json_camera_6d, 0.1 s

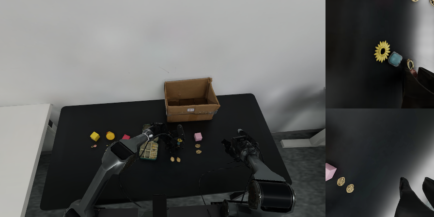R 340 223 948, 19 40 90, 65 63 -42, 26. L 70 214 1099, 40 54 74, 19 75 -64, 14. Camera 1050, 1 -55 -83
{"right": {"position": [0.340, 0.223, 0.948], "rotation": [0.739, -0.660, 0.139, 0.647, 0.635, -0.423], "gripper": 0.026}, "left": {"position": [0.070, 0.214, 1.099], "rotation": [0.898, -0.393, -0.197, 0.186, 0.747, -0.639], "gripper": 0.014}}

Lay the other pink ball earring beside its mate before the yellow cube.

{"right": {"position": [0.340, 0.223, 0.948], "rotation": [0.739, -0.660, 0.139, 0.647, 0.635, -0.423], "gripper": 0.025}, "left": {"position": [0.067, 0.204, 1.083], "rotation": [0.897, -0.406, -0.176, 0.209, 0.739, -0.640], "gripper": 0.011}}
